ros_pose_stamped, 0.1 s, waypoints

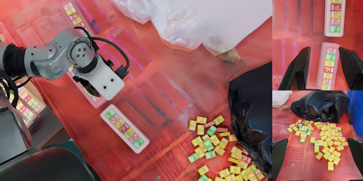R 166 -139 171, 93 18 -32, 19 -98 2, 82. L 183 185 135, 10 -40 -91, -97 -26 1, 39. Camera 165 7 933, 10 17 -98, 87 -50 0
right_pose: {position: {x: 0.1655, y: -0.1393, z: 0.1715}, orientation: {x: -0.808, y: -0.083, z: -0.582, w: 0.050}}
right_gripper: {position: 0.0818}
left_pose: {position: {x: 0.1835, y: 0.1846, z: 0.1346}, orientation: {x: 0.776, y: -0.596, z: 0.163, w: 0.131}}
left_gripper: {position: 0.0394}

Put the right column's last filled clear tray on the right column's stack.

finished: true
